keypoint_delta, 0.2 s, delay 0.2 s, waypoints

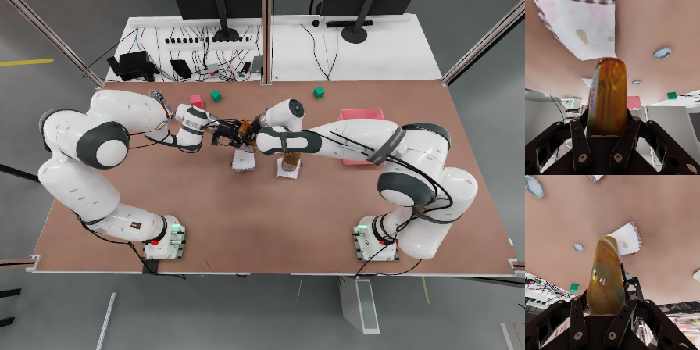R -87 824 540, -56 79 24, -40 -1 -92, 69. L -82 883 540, 85 51 -9, 10 2 100, 72. Camera 1051, -1 93 36, 100 1 0

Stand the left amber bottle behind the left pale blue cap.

R518452545491499473518501550 L513452549498496467507499545
